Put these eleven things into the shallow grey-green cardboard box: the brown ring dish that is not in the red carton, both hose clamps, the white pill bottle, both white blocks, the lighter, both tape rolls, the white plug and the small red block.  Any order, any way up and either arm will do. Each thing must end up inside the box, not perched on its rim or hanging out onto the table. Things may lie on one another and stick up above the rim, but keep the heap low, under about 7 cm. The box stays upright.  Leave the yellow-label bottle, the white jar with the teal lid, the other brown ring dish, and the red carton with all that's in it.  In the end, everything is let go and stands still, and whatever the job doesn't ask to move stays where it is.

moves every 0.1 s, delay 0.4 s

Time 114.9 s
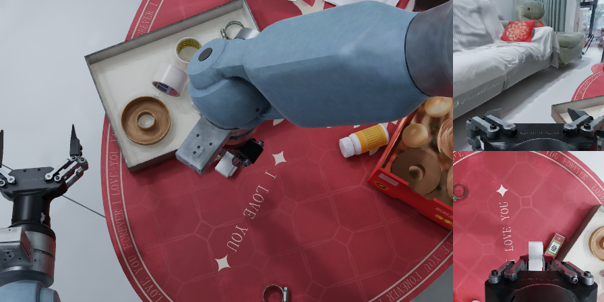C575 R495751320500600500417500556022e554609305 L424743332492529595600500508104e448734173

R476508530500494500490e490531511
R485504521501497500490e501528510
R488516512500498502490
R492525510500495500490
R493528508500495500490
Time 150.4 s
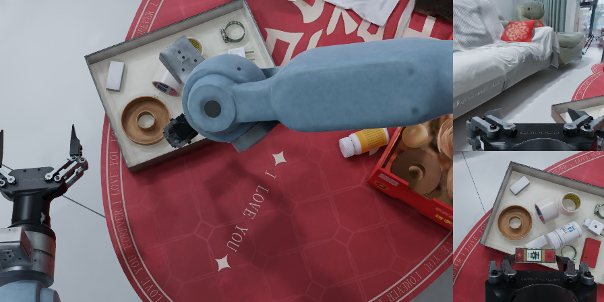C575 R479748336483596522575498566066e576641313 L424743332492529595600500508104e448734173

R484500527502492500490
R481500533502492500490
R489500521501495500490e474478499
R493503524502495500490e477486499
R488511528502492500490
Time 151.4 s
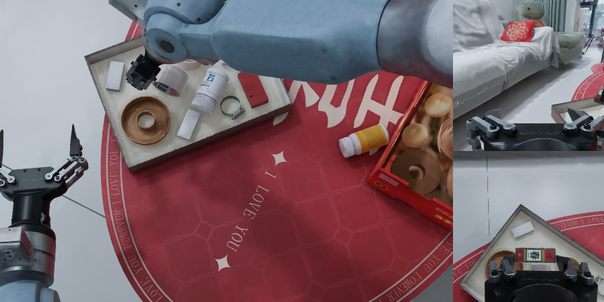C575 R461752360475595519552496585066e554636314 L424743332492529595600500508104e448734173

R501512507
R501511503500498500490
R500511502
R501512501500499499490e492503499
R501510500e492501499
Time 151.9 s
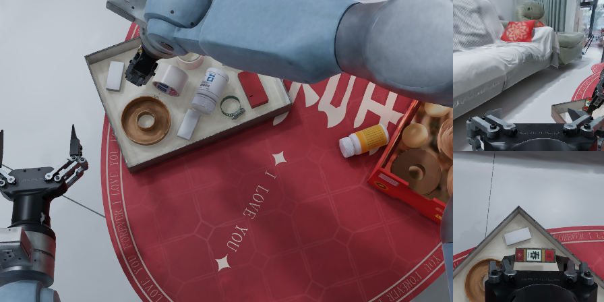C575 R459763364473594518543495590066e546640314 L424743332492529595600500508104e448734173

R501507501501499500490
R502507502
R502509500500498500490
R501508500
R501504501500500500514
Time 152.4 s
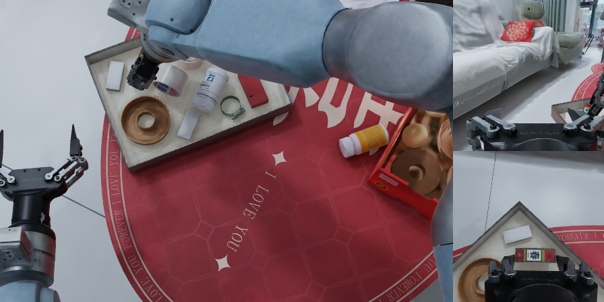C575 R458768364472594518541494591066e544643314 L424743332492529595600500508104e448734173

R500502500500500500512
R501501501500500500510
hold
hold
hold
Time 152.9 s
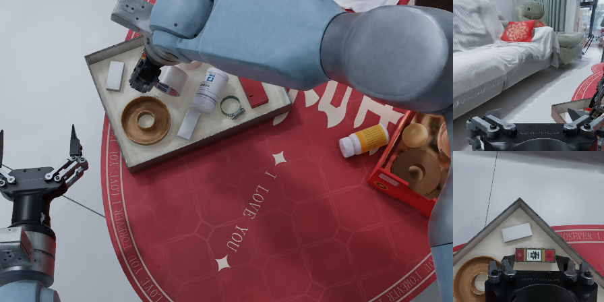C575 R459770365472594518539494592075e543644314 L424743332492529595600500508104e448734173

R501490500
R501478500
R500459501
R499448499
R503445493500500500527
R508448485500500500527
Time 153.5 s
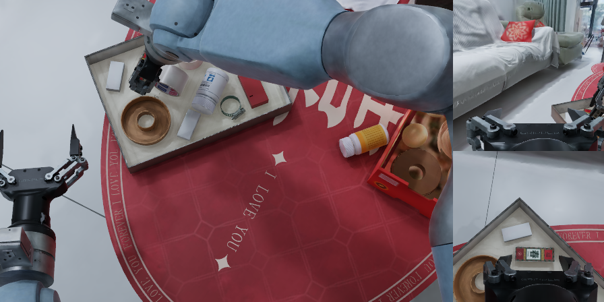C575 R459768365472594518539494592077e544642314 L424743332492529595600500508104e448734173

R511457481500499500518
R510463479500499500505
R506480486e506475491
R501493494e497486495
R502501498
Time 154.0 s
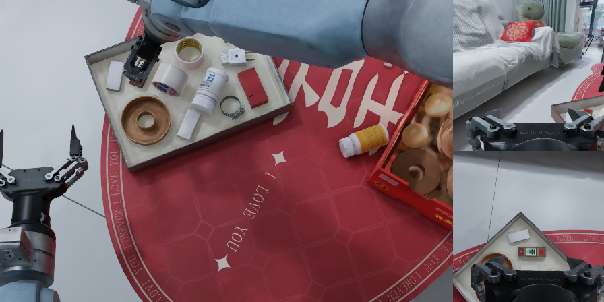C575 R462744362472594518540494591101e551626312 L424743332492529595600500508104e448734173

hold
hold
hold
hold
hold
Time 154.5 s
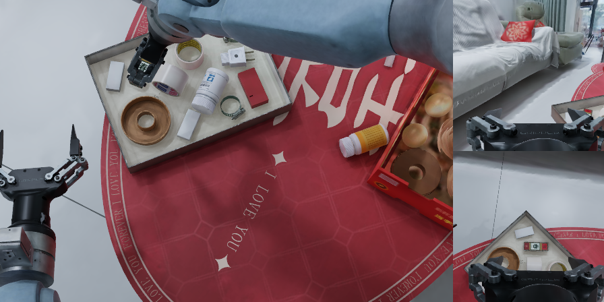C575 R464737358472594518540494592103e555618309 L424743332492529595600500508104e448734173

hold
hold
hold
hold
hold
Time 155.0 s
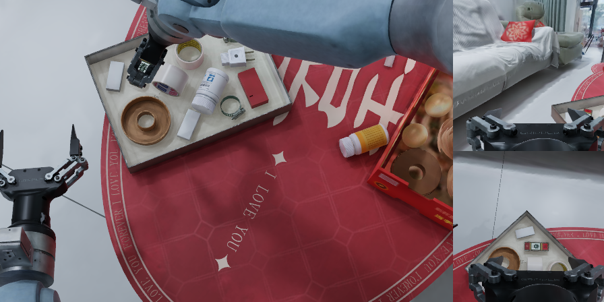C575 R464737358472594518539494592103e555618309 L424743332492529595600500508104e448734173

hold
hold
hold
hold
hold
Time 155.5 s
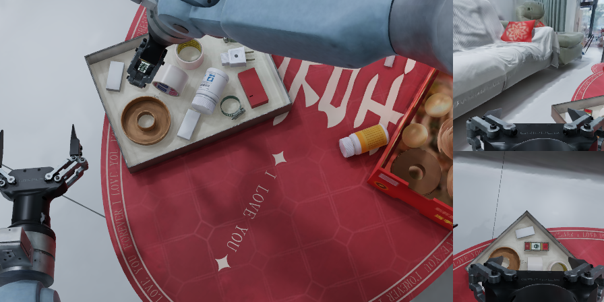C575 R464737358472594518539494592103e555618309 L424743332492529595600500508104e448734173

done
